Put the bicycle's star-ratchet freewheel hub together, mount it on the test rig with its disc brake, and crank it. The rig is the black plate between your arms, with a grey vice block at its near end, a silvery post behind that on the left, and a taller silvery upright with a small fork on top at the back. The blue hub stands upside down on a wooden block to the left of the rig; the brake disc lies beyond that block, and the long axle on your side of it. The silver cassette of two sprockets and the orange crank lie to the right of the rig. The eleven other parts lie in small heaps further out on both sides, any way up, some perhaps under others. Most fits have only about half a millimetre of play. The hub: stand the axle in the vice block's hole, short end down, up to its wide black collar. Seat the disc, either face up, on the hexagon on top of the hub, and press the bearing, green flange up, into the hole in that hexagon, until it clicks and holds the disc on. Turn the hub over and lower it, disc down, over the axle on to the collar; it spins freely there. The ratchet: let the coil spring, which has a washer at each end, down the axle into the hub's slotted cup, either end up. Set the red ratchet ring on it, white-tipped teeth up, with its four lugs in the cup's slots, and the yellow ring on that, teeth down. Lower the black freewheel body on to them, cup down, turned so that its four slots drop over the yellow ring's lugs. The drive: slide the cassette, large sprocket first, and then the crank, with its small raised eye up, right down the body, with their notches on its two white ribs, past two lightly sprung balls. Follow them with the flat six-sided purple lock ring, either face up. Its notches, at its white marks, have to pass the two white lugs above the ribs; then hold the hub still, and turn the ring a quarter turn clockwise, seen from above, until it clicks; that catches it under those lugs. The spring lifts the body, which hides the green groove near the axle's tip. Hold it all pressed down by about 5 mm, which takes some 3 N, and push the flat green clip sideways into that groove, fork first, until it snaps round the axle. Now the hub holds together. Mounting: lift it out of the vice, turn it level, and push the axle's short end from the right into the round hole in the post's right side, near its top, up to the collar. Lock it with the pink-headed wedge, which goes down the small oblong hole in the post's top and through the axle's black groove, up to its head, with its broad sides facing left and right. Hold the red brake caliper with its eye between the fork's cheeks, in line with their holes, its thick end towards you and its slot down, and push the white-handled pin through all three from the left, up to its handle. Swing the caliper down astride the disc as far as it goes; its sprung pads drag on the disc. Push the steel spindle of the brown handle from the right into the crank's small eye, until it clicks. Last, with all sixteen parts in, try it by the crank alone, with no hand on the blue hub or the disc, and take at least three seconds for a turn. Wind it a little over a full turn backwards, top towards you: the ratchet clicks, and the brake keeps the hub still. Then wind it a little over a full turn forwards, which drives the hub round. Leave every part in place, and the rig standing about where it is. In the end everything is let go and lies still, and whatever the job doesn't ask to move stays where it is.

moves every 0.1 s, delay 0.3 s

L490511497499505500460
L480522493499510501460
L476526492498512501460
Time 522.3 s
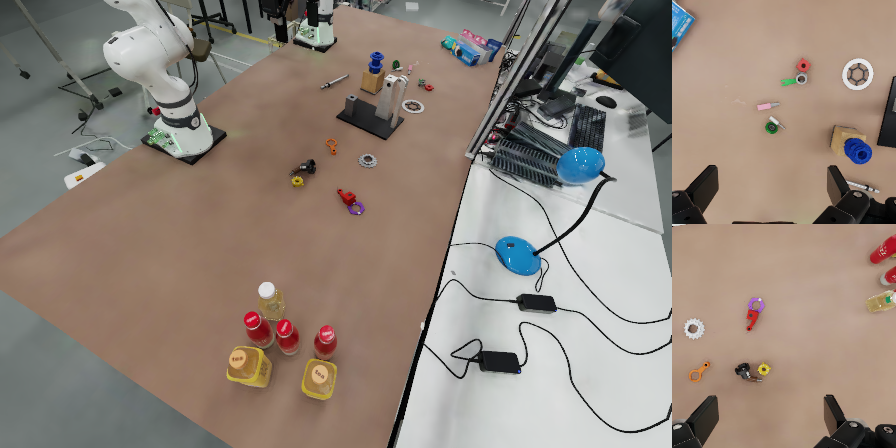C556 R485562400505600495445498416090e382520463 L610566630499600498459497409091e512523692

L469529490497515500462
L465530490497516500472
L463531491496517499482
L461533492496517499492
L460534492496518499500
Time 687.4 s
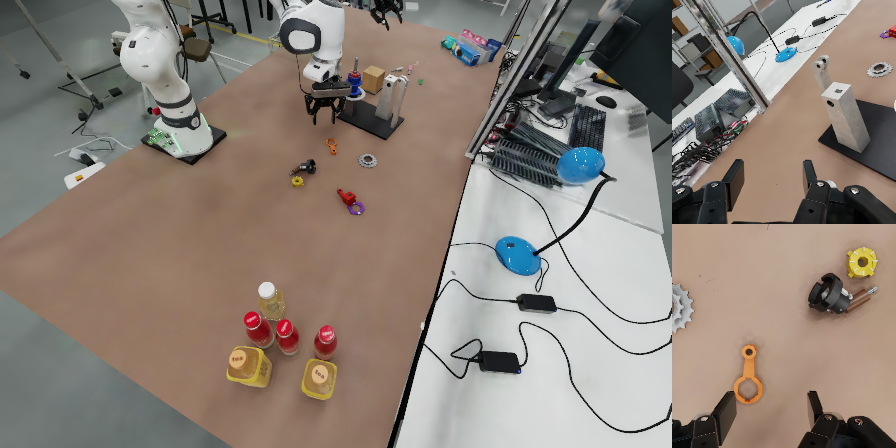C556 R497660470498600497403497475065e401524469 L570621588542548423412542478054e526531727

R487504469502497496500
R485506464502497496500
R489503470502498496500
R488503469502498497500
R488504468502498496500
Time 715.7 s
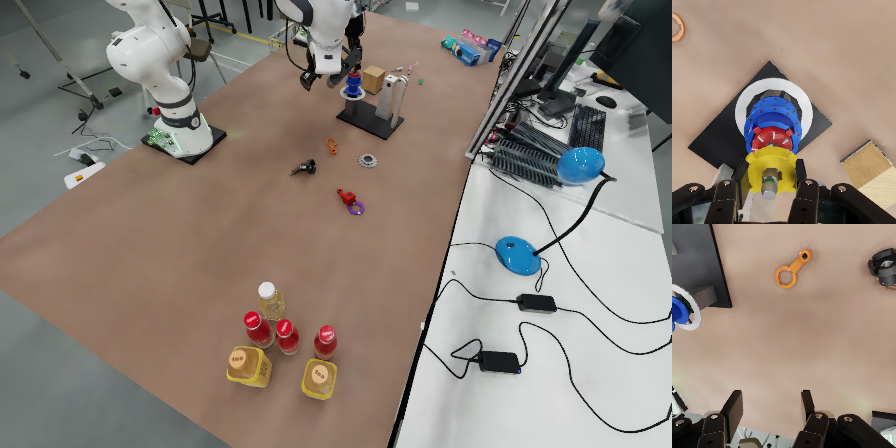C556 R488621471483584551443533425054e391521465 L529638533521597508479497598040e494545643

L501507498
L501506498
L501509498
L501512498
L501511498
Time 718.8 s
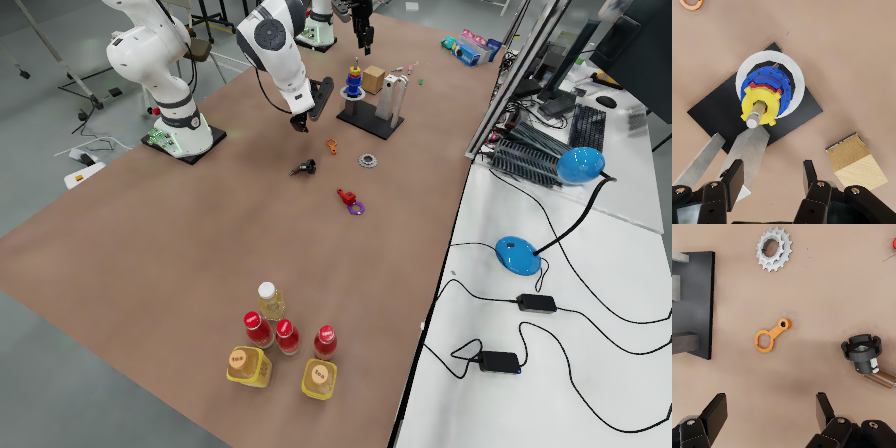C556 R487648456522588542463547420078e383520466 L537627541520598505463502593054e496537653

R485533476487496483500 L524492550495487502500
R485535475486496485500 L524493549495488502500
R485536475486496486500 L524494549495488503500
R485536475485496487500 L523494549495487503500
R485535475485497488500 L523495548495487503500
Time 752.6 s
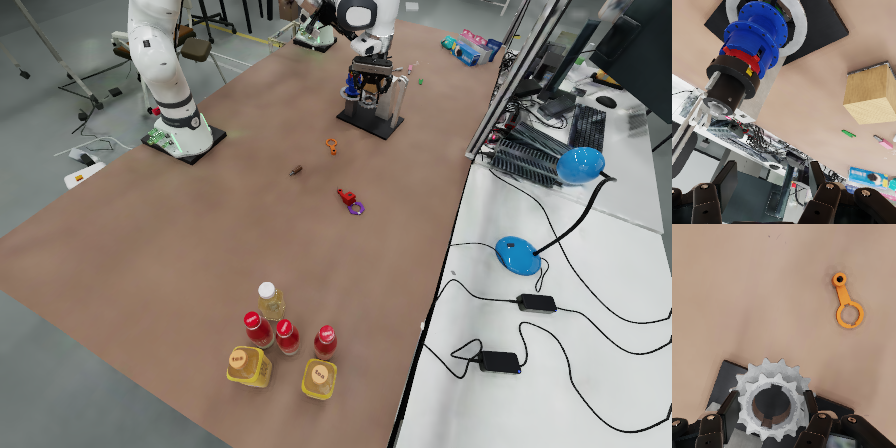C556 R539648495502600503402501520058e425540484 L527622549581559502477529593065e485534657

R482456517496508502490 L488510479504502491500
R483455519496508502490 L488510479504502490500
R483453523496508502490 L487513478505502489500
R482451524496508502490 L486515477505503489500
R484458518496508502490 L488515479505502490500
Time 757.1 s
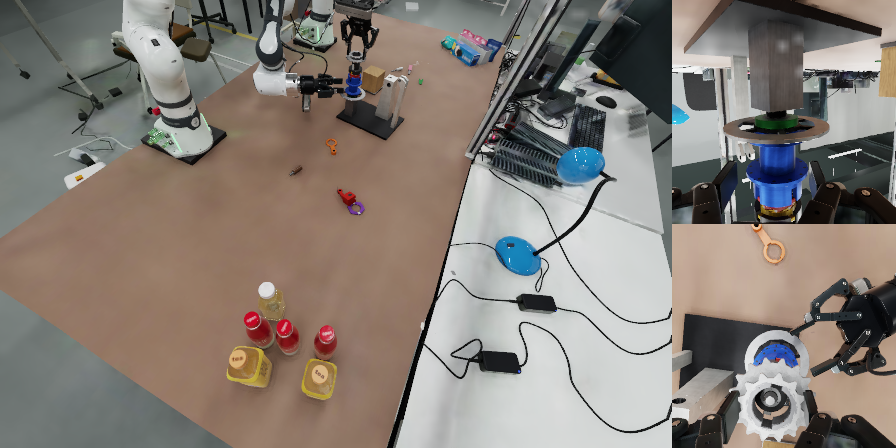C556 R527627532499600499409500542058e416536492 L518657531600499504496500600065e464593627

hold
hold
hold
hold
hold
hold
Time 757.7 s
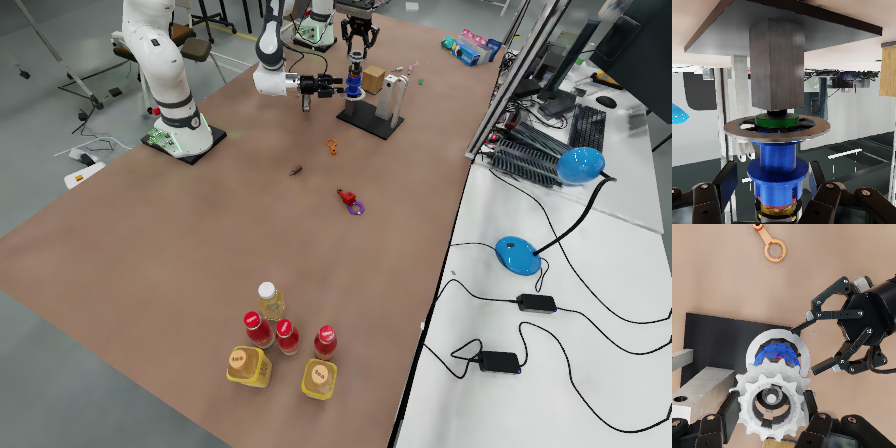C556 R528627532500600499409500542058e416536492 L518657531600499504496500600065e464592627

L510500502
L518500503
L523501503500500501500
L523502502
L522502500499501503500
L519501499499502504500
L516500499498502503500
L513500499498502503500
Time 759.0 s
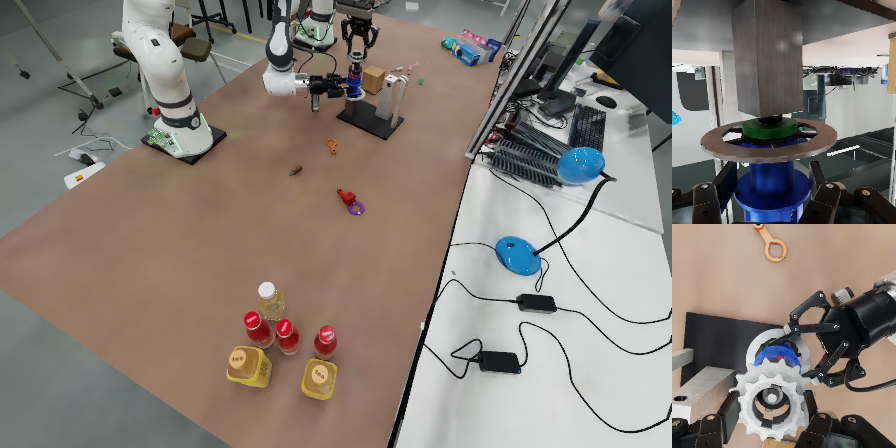C556 R528627532500600499409500542058e416536492 L528657532600498505495498600065e467590626

L505502499498502502500
L504502499497502503500
L503502498497502503500
L503502498497502503460
L503501499498502502460
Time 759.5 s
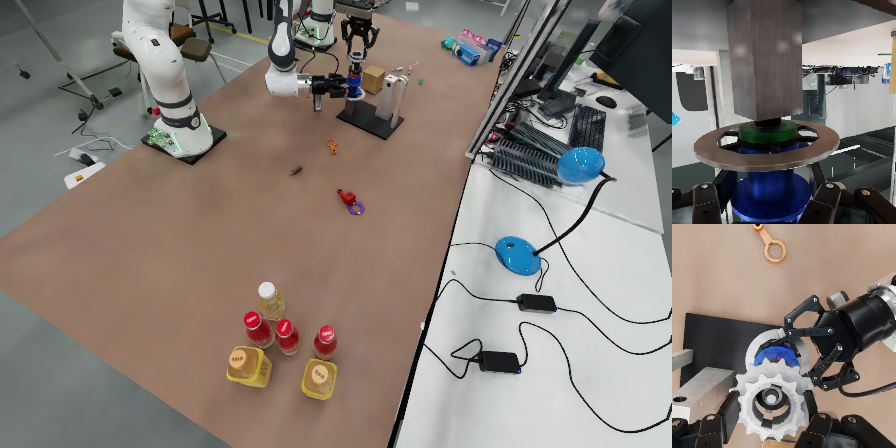C556 R528627532499600499409500542058e416536492 L530657532600498505495497600065e468589626

L502501500499501502460
L501501501500500501460
L500502501500500501460
L499502500500500500460
L499502500500500500460
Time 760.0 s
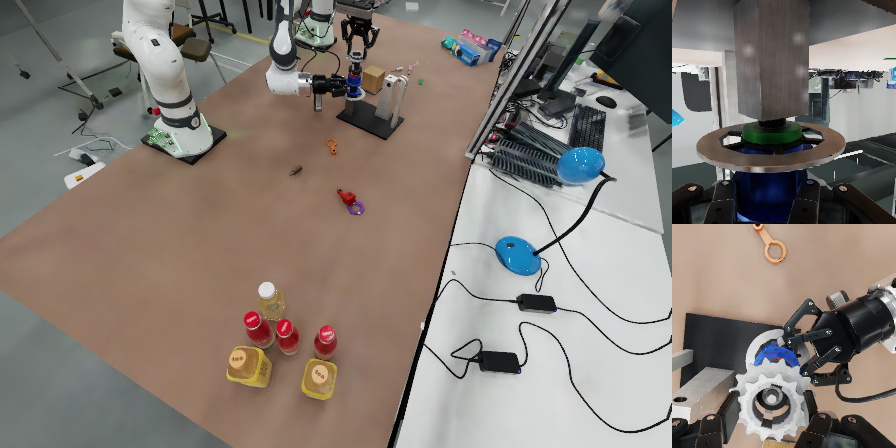C556 R528627532499600499409500542058e417536492 L531657532600500503497500600041e468587626

L499502500500500500460
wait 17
R500501500500497500490
R500503500500494501490
R501505500499491501490
R501506500499490501490
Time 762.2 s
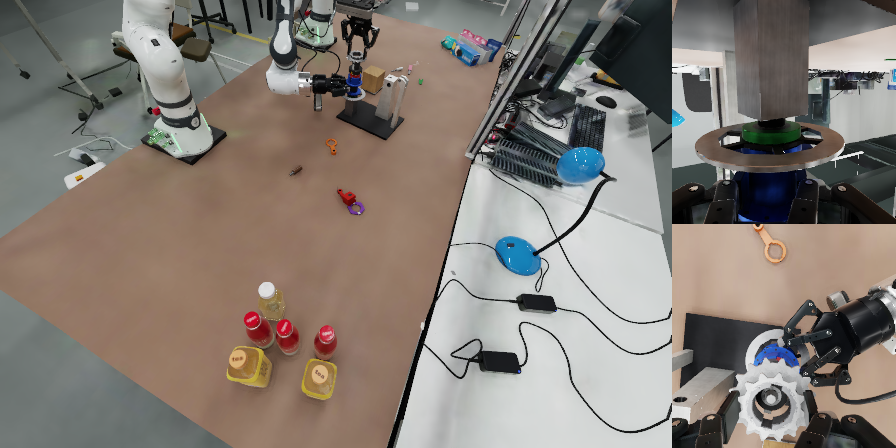C556 R528627532499600499409500541058e417536492 L531657532600500503497500600040e469586626

R502506500499493500490
R503505500499496500490
R503504500
R503504500
R503504500
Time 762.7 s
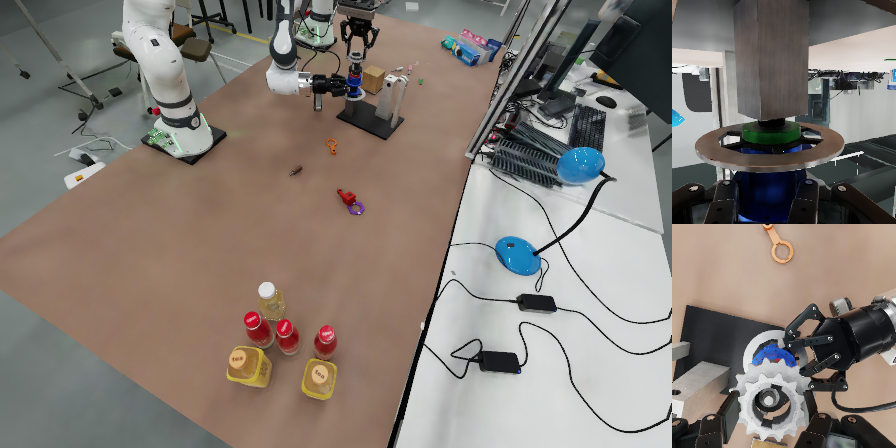C556 R527628532498600499406499533058e417536492 L531657532600500503497500600040e469586626

R503505499
R504505499
R504505499
R503503500
R502503501500502499490
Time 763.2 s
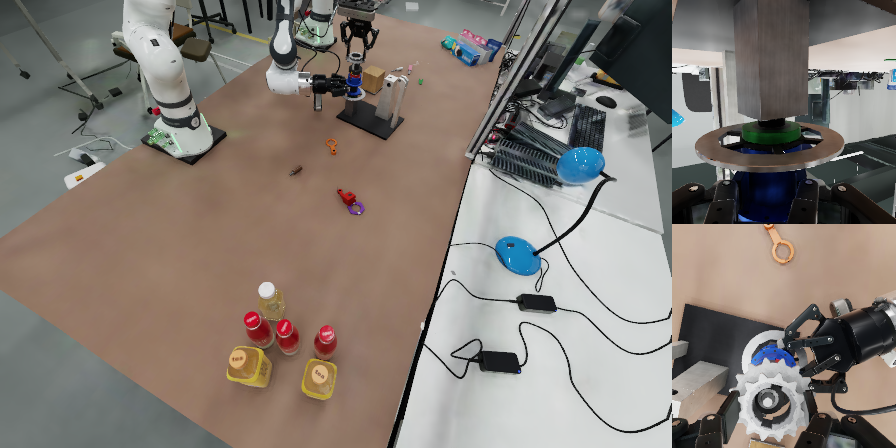C556 R527629532498600499405498532058e417536492 L531657532600500503497500600040e469587626

R503504499500500499490
R503505498500498499490
R502505498500500499490
R501505499499502499490
R502506500
R503506500499501499490
R504506500499500499490
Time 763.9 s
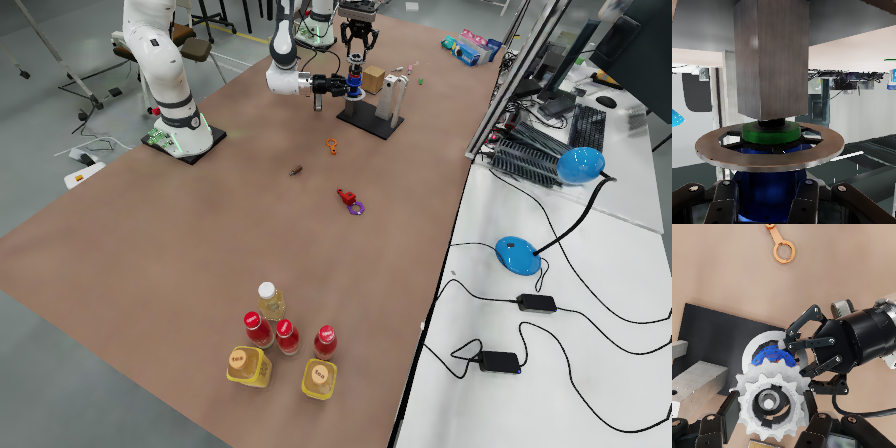C556 R527629532498600499405498531058e418537492 L531657532600500503497500600040e469587626

R505506501499499499490
R504510501
R504513500
R503516500
R503517500500501498490
R502517499
R502520499
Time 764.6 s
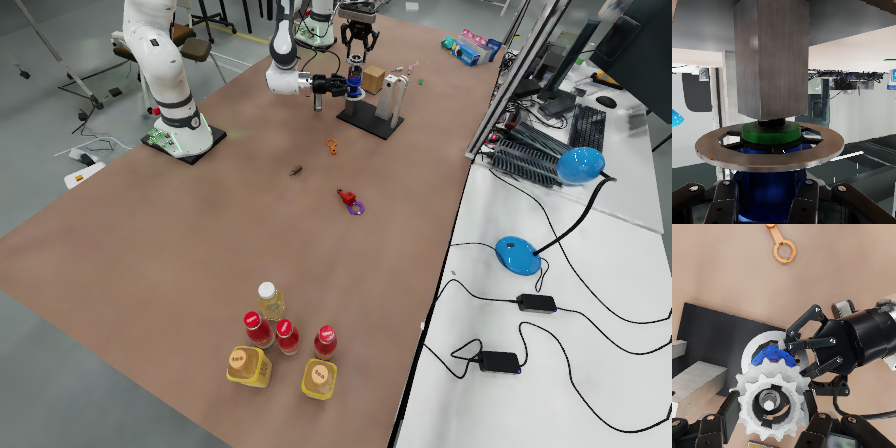C556 R527631532497600499405498530058e418537492 L531657532600500503497500600040e469587626

R501522499
R500525498
R500525498
R500524498
R500524498
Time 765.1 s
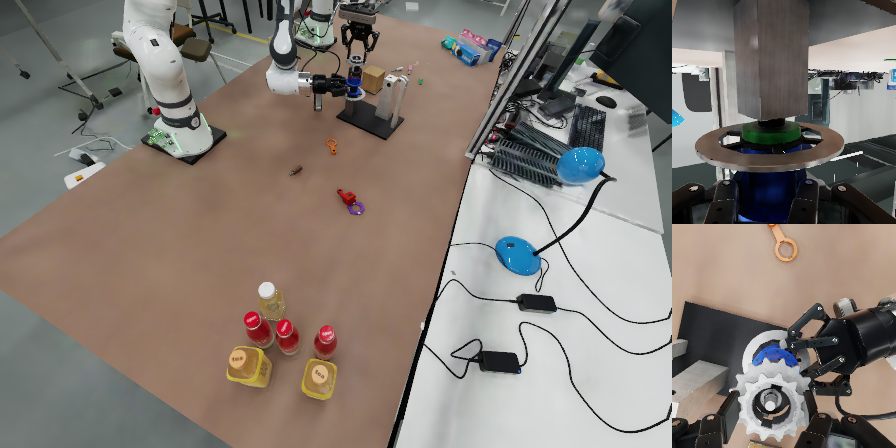C556 R528631532498600499405498530058e418537493 L531657532600500503497500600040e469587626

R499524498
R499524498
R499524498
R499524498
R499524498
R499524498
R499524498
R499524498
R499524498
R499524498
R500500500500500500490
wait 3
R499502500
R499502500
R499497499
R499493498499502499490
R499493498
R498494498
R498494498
R498495498
R498495498
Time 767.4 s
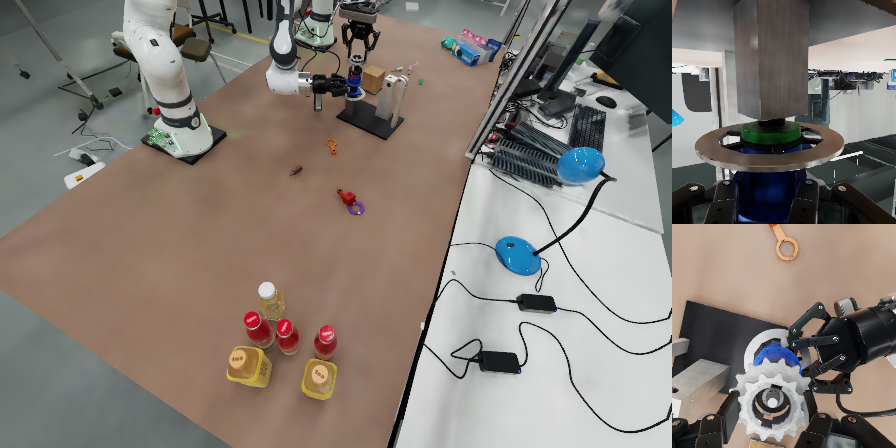C556 R528630532498600499405498530058e418537492 L531657532600500503497500600040e469587626

R498495498
R498495498
R498497498
R498499498
R497499499
R497499500
R497499500
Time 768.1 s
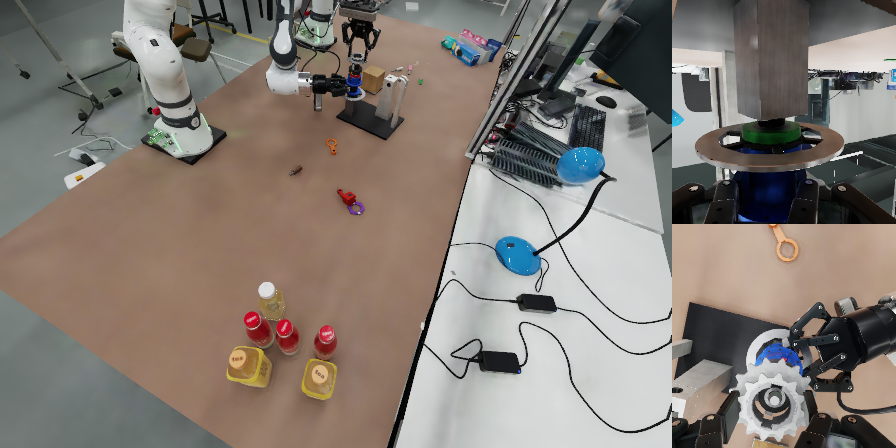C556 R529629532499600499405499532058e418537492 L531657532600500503497500600040e469587626

R498500499
R498500499
hold
hold
hold
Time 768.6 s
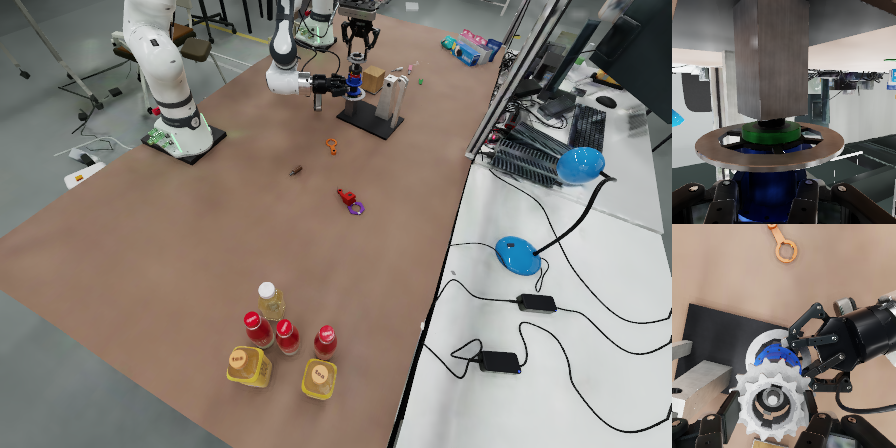C556 R528629532499600498405500532058e418537492 L531657532600500503497500600040e469587626

hold
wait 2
R502501500500504500490
R502501500500509500490
R502501500500508500490
R502501501500505500490
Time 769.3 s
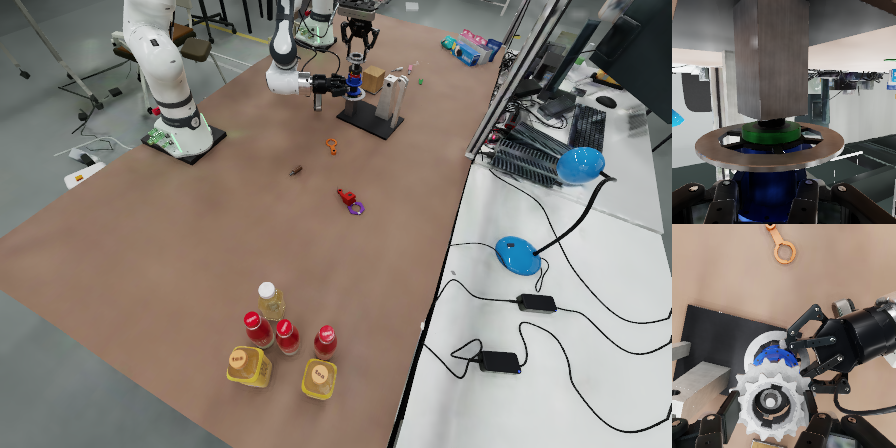C556 R527629532499600498405499532058e417536492 L531657532600500503497500600040e469587626

R501501501
R501501501
R501503501
R501504501
R501505501
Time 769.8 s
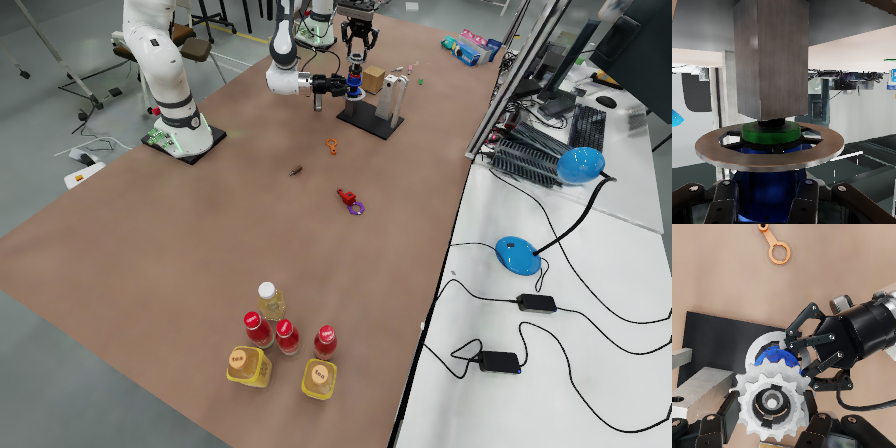C556 R528629532499600498408500538058e417536492 L531657532600500503497500600040e469587626

R502505501
R502505503501502500490
R502504504
R503505502501500500490
R504505500501498500490
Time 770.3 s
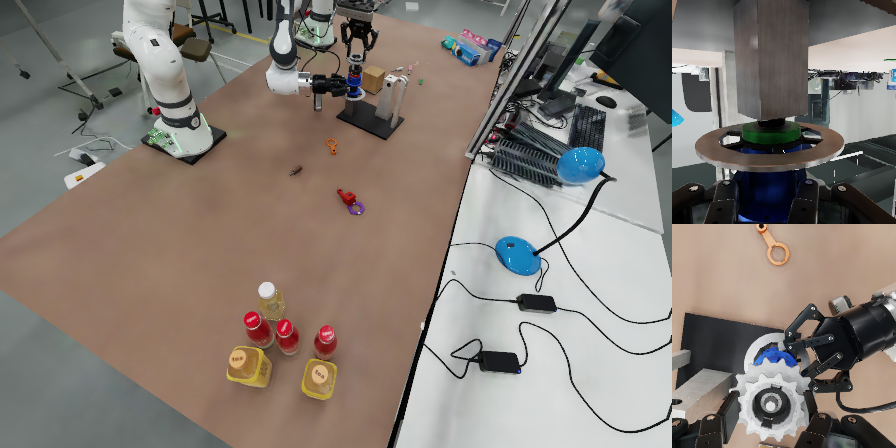C556 R527629531499600498408499539058e417536492 L531657532600500503497500600040e469587626

R503506501501499500490
R501506501501501500490
R502507501
R503507502501499500490
R504507502
R505507503501497499490
R505511503
R505515502
R504518502501498500490
R504520502
R504519502
R504520502
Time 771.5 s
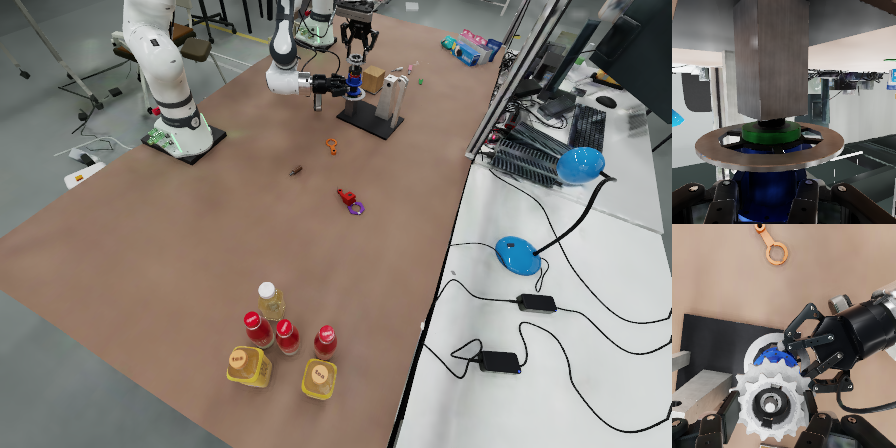C556 R527630531499600498408500540058e417536492 L531657532600500503497500600040e469587626

R503523502501499500490
R503525502
R503525502
R503525502
R503525502
R503525502
R503525502
R503525502
R503525502
R503525502
R503525502
R503525502
R503525502
R503525502
R503525502
R500500500500500500490
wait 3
R500503500
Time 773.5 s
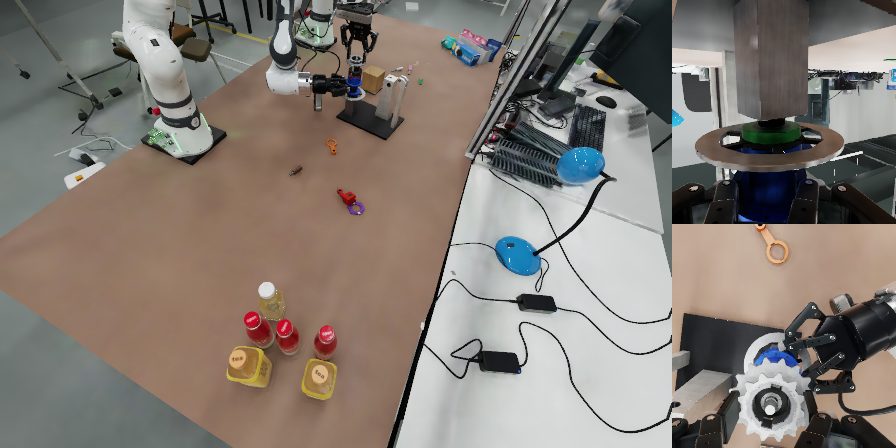C556 R527631531499600498408500540058e417536492 L531657532600500503497500600040e469587626

R500503500
R500503500
R500499501
R501495502
R501495502
R501495502
R501495502
R501495502
R502496502
R502497501
R502499501
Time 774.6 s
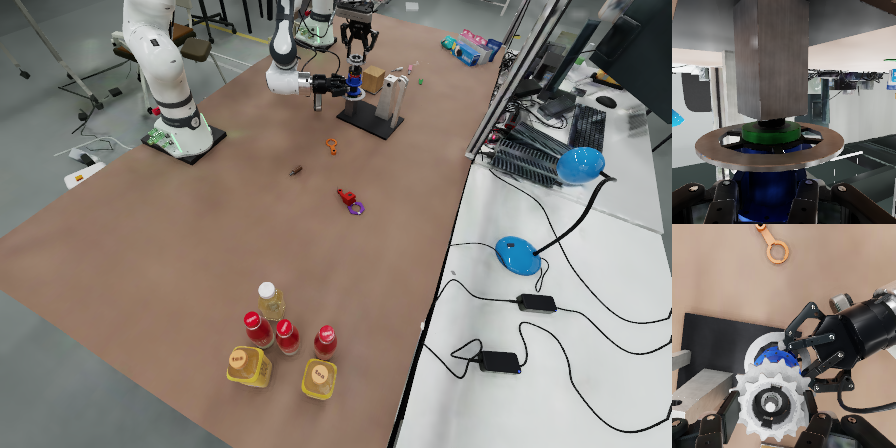C556 R527630532499600498408500540058e417536492 L531657532600500503497500600040e469587626

R503499501
R504499501
R503500501
R503500500
R502501500
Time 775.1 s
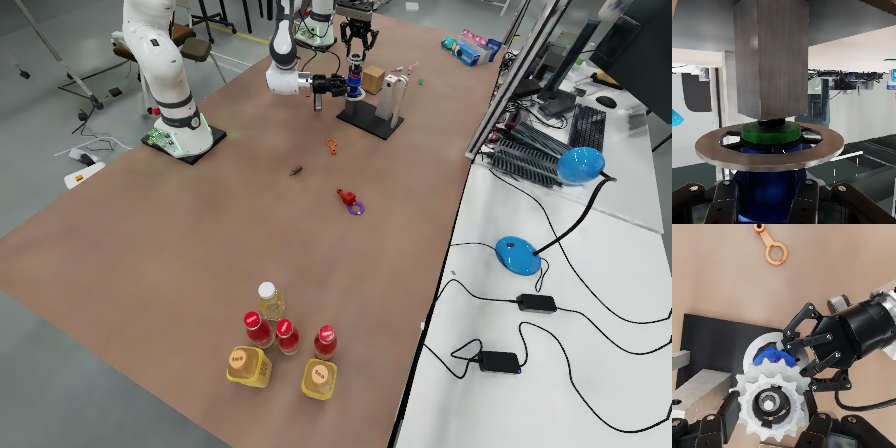C556 R527629532499600498408500540058e417536492 L531657532600500503497500600040e469587626

R502501500
hold
hold
hold
hold
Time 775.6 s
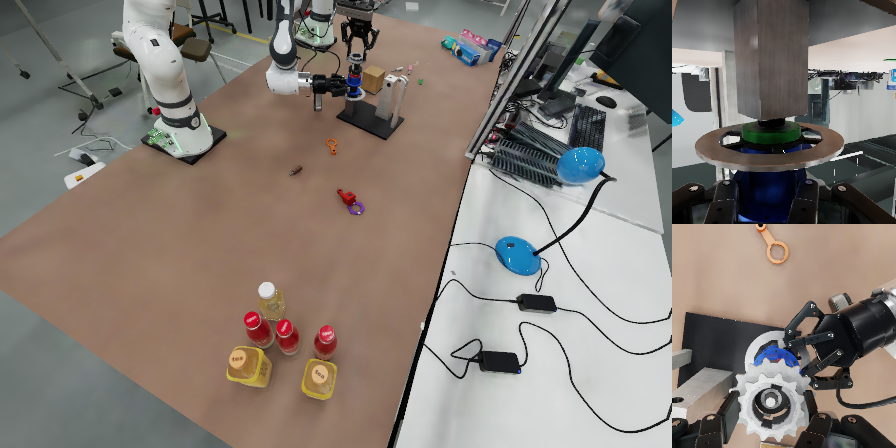C556 R528629532499600498408500540058e417536492 L531657532600500503497500600040e469587626

hold
R500500499500496501490
R501500499501492501490
R501501500501492500490
R501501500501494500490
R501501500501495500490
R500501501501496500490
R500502501501496500490
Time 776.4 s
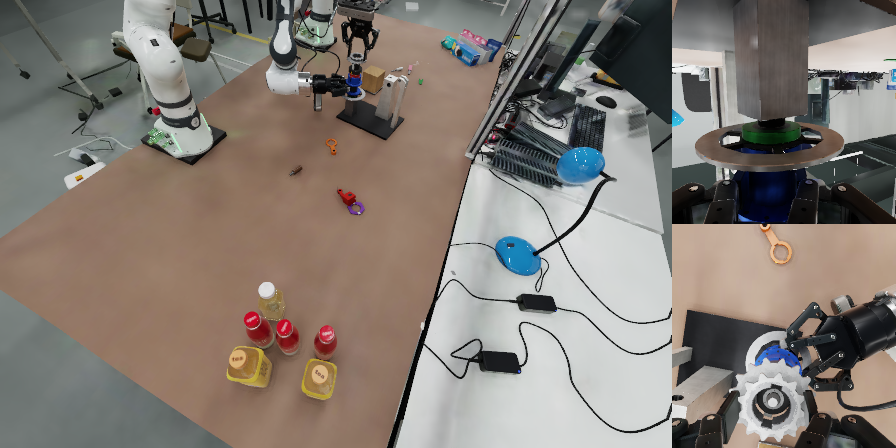C556 R528629532499600498407500537058e418537492 L531657532600500503497500600040e469587626

R500503501501497500490
R501504500
R501504500
R500504502501501500490
R499504504501504500490
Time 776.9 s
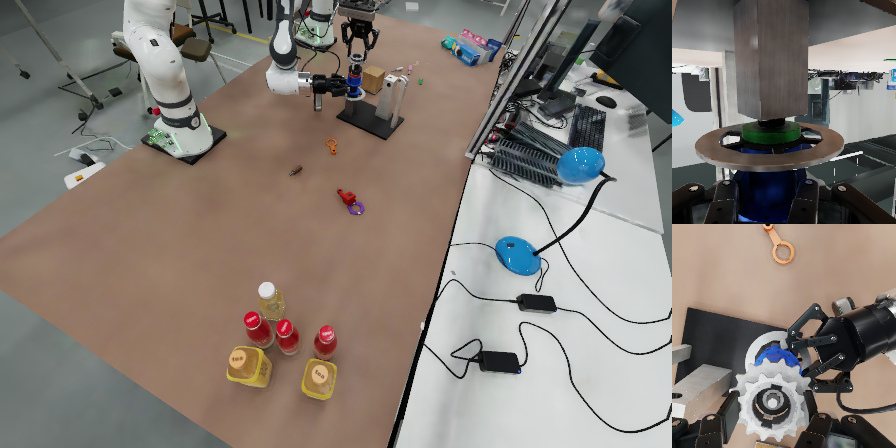C556 R528629532499600498406499535058e418537492 L531657532600500503497500600040e469587626

R500504502501501500490
R501505501501499500490
R501505499501496500490
R502505498501494500490
R501505499501497500490
R500505499500501499490
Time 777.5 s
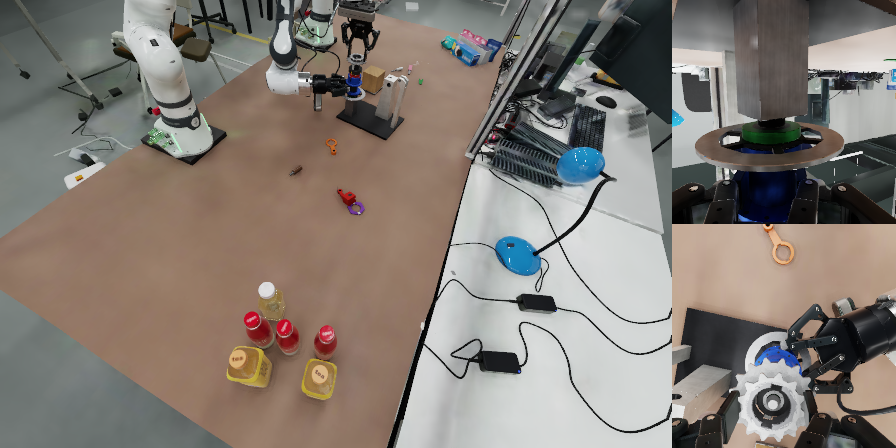C556 R528629532498600498406499534058e418537492 L531657532600500503497500600040e469587626

R499505500500505499490
R498506500500507499490
R499506501500504499490
R501506501500500499490
R502506502500497499490
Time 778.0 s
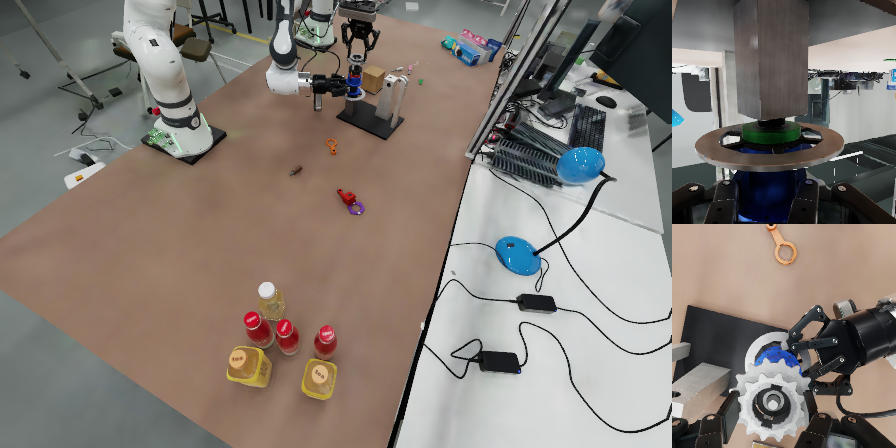C556 R528630532498600498405499533058e418537492 L531657532600500503497500600040e469587626

R504507503500494499490
R504510502500496499490
R503514502
R503517501501500499490
R502518501
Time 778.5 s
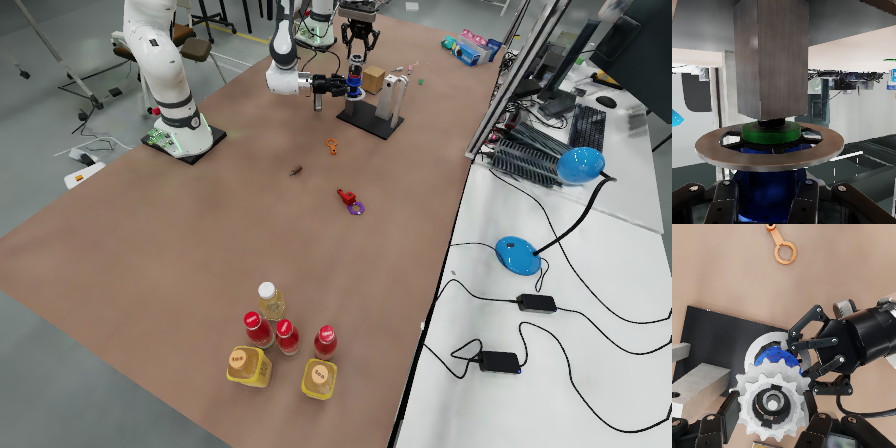C556 R528630532498600498405499532058e418537492 L531657532600500503497500600040e469587626

R501517501
R501520501501502499490
R501523501
R500525500501503499490
R500525500501503499490
R500525500501503499490
R500525501501503499490
R500525501501503499490
R500525500
R500525500
R500525500
R500525501
R500525500
R500525500
R500525500
R500525500
R500525501
R500500500500500500490
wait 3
R499502499
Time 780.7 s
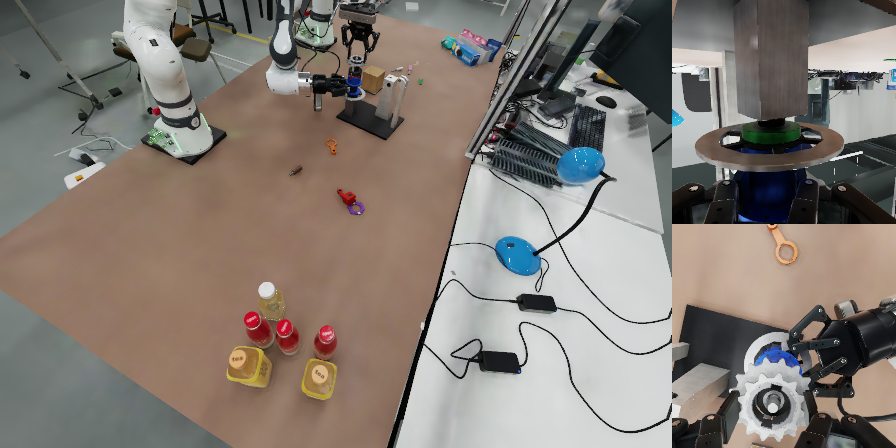C556 R528631532498600498405499531058e419537492 L531657532600500503497500600040e469587626

R499502499
R498497500500501500490
R498493500501503499490
R498493500501503499490
R498493500501503499490
R497494500
R497495500
R497496500
R497498499
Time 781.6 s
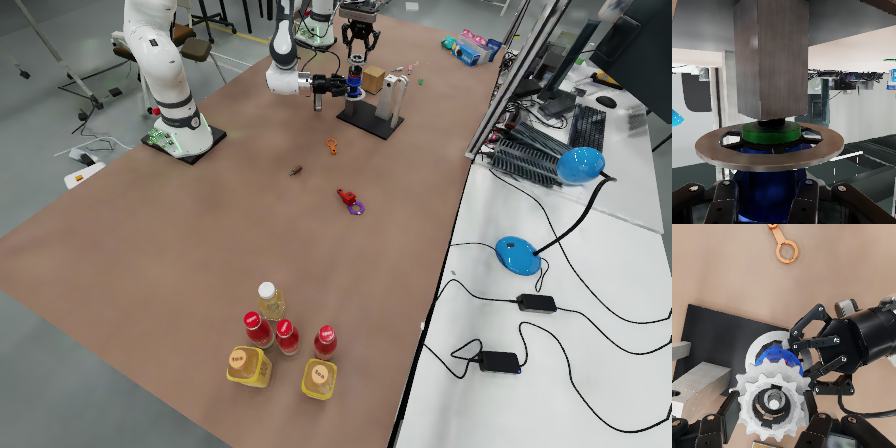C556 R528630532498600498405499532058e419537492 L531657532600500503497500600040e469587626

R497499499
R497500499
R497499500
R498499500
hold
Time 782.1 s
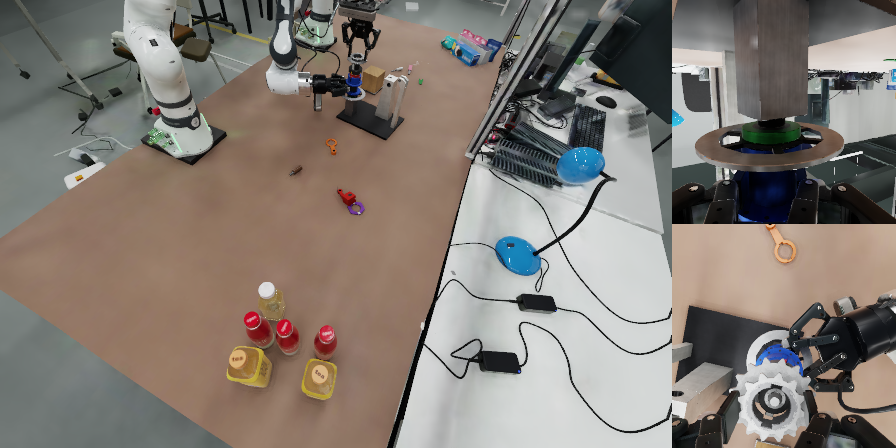C556 R528629532499600498406500534058e418537492 L531657532600500503497500600040e469587626

hold
hold
R501501502
R501501502
R501501502
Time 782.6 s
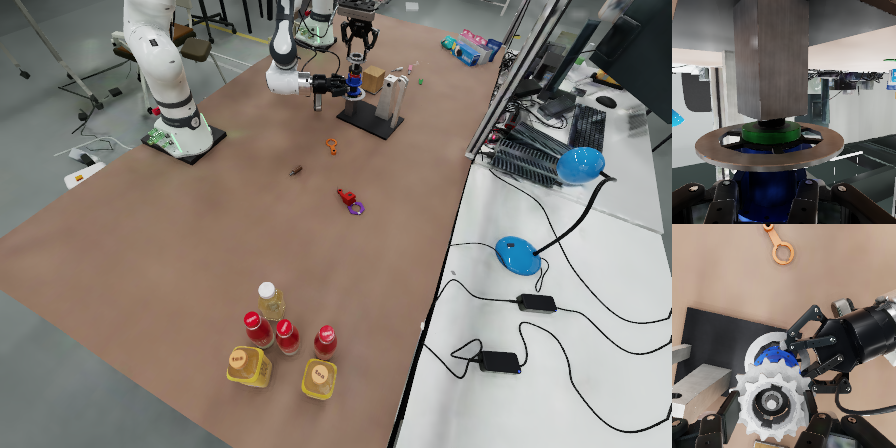C556 R527629531499600499406499534058e417536491 L531657532600500503497500600040e469587626

R501501502
R501501501
R501500501
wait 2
R502500501500504499490
R502501502500508499490
R502501501500508499490
R501501501500505500490
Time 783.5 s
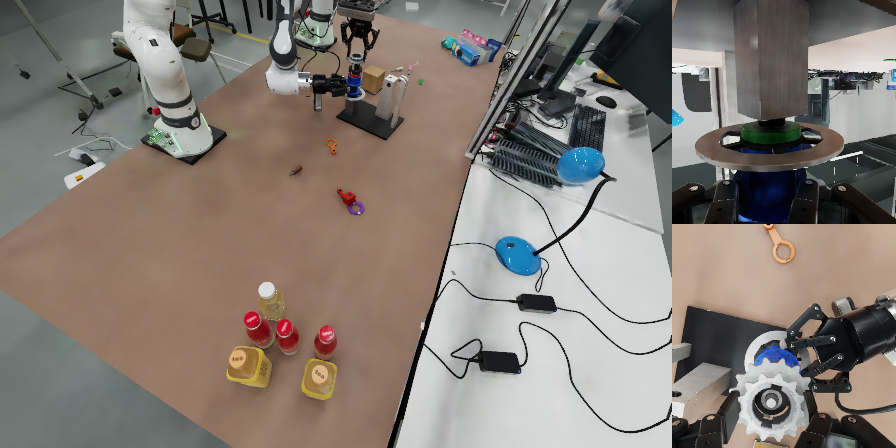C556 R528629532499600499406500534058e417536491 L531657532600500503497500600040e469587626

hold
hold
R501502499
R501503499
R501504499
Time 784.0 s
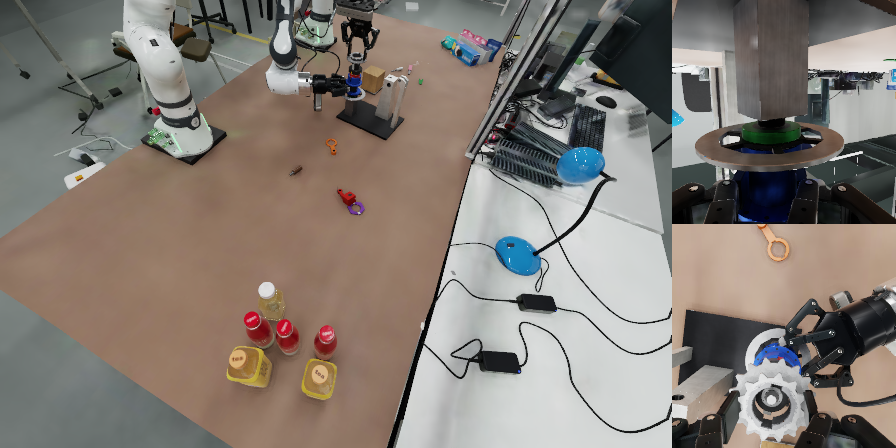C556 R528629532500600499408500539058e417536492 L531657532600500503497500600040e469587626

R501505499
R501505502500503500490
R500504503500506500490
R501503502500502500490
R502503500500498500490
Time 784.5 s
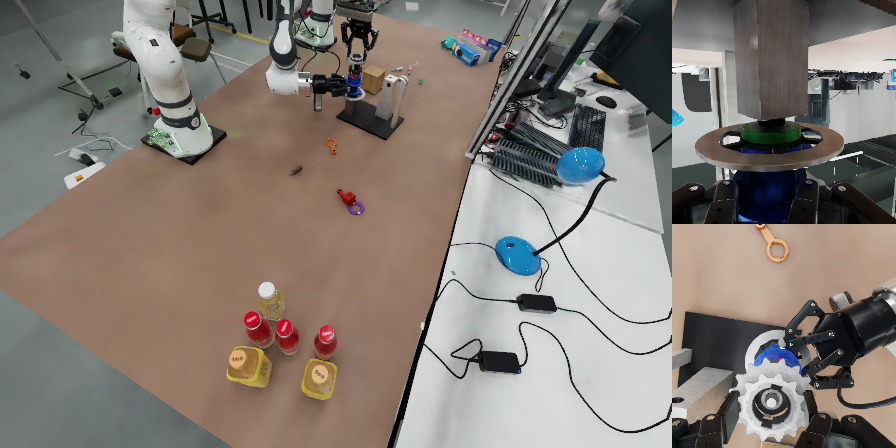C556 R528629532500600499409500540058e417536492 L531657532600500503497500600040e469587626

R503504499500495500490
R503504497500492500490
R502504497500495500490
R501504498500499500490
R499504499500502500490
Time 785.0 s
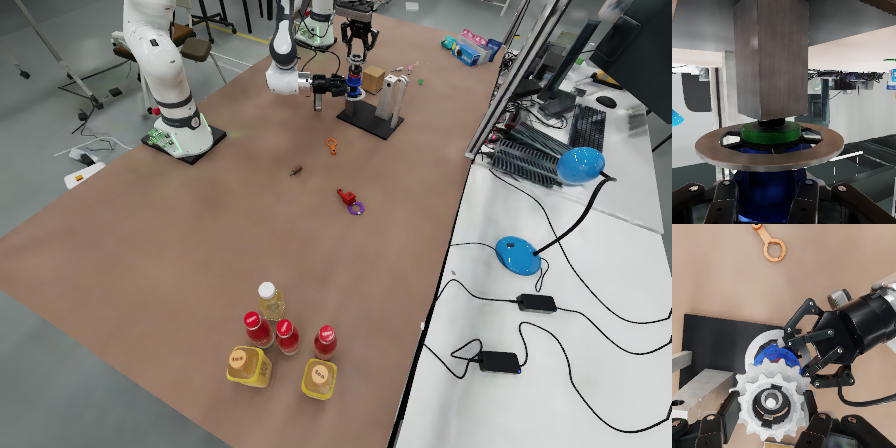C556 R528630532500600499409500542058e417536492 L531657532600500503497500600040e469587626

R499503499500505500490
R500502500500502500490
R502502501500498500490
R504502502500495500490
R505502503500492500490
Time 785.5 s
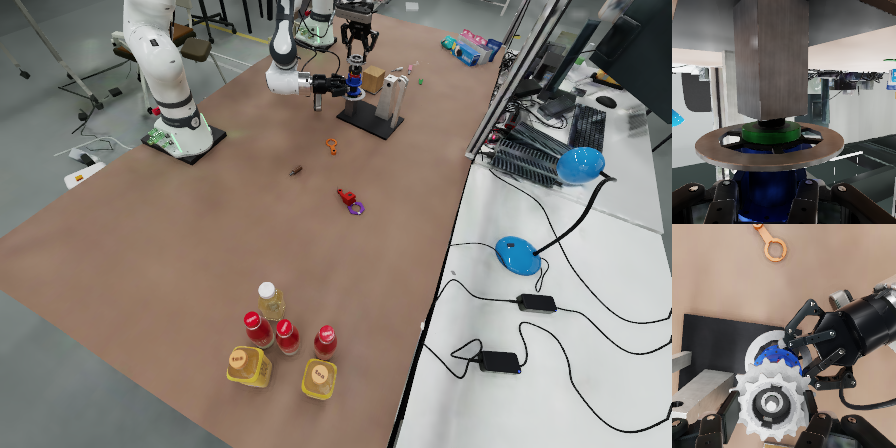C556 R528630532500600499410500543058e417536492 L531657532600500503497500600040e469587626

R505506502500493500490
R504510502500495500490
R503513501500498501490
R503515501
R502514501
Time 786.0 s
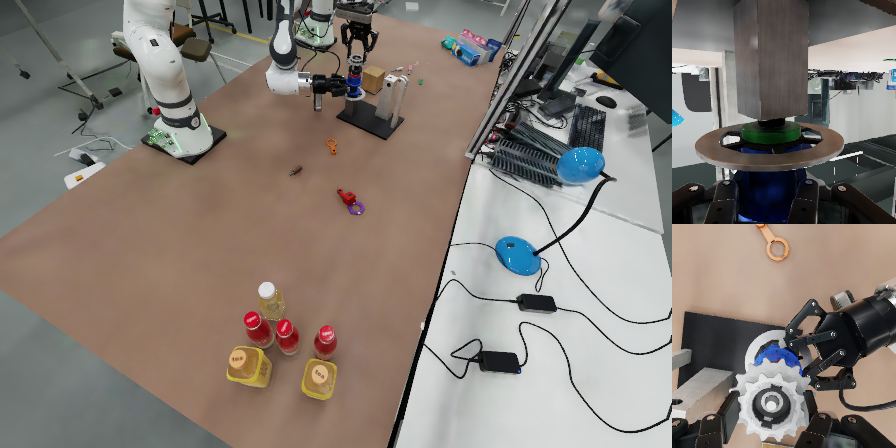C556 R528631532500600499408501540058e417536492 L531657532600500503497500600040e469587626

R502514501500499500490
R502513501500500500490
R501512501
R501509501
R501507501
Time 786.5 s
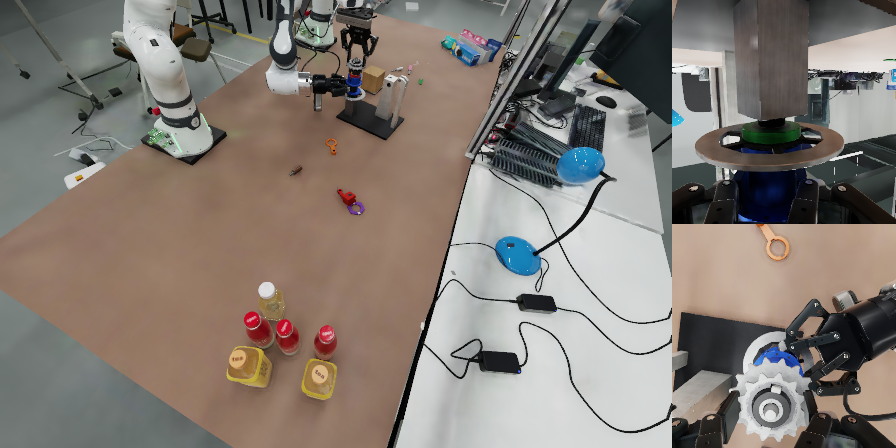C556 R528635532500600498408500540058e418537492 L531657532600500503497500600040e469587626

R501505501
R501504501
R501503501
R501503501
R501503501
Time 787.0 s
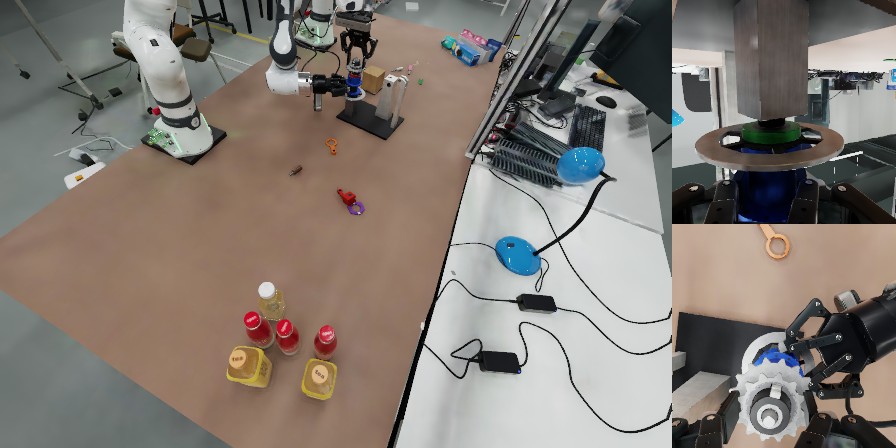C556 R528637532500600498408501540058e418537493 L531657532600500503497500600040e469587626

R501503501
R501503501
R501502501
R501502501
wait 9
R501499501501501500514
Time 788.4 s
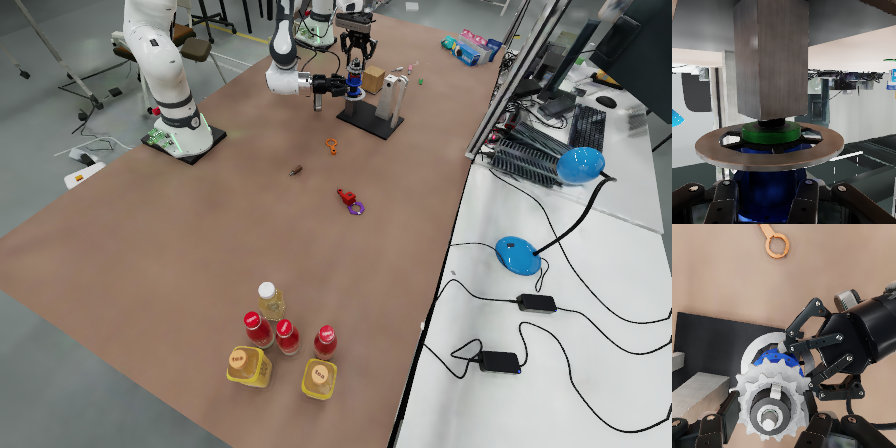C556 R528637532500600498408500540058e419538493 L531657532600500503497500600040e469587626

R501499501501501500514
R501499500500500500514
R501499500500500500508
hold
R500498500
R500498499
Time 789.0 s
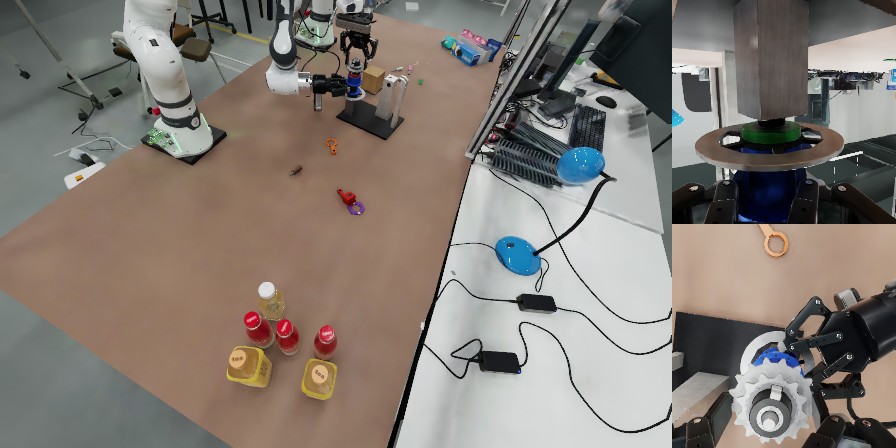C556 R528638532499600499409500541072e419538493 L531657532600500503497500600040e469587626

R499498499
R499499499
R498499499
R498499499
R498482498
R497464497500498500500
R491461483500494500500
R484463470500490501500
